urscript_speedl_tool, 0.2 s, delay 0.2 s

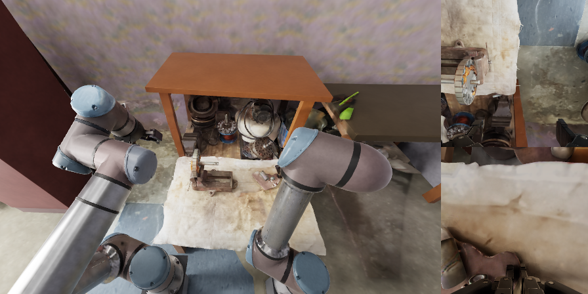R 355 880 616, -21 98 -3, 97 22 10, 10. L -292 473 496, 0 87 49, -100 -1 1, 88. Camera 895, -1 71 70, 100 1 0

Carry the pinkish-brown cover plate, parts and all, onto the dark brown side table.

speedl(in_tool([0.045, -0.028, 0.007, 0.00, -0.08, -0.38]), a=5) # right
rq_move(227) # right
speedl(in_tool([0.000, 0.000, 0.000, 0.00, 0.00, 0.00]), a=5) # left
rq_move(0) # left
